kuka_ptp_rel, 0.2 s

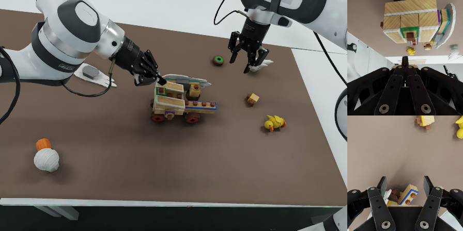R joints 21 16 -17 -95 7 97 60, 571 -322 173, -24 1 -97, -81 -55 19, 65. L joints -20 4 -17 -122 -66 131 -73, 449 -47 196, -10 -79 -60, 99 -12 -1, 0. Camera 8 11 714, 52 -15 -84, -2 -99 16

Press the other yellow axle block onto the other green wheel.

R: PTP_REL {A1 -6.00, A2 4.45, A3 -0.28, A4 2.96, A5 3.63, A6 -3.15, A7 -13.48}
L: PTP_REL {A1 -0.01, A2 0.09, A3 0.03, A4 0.09, A5 0.04, A6 0.00, A7 -0.01}
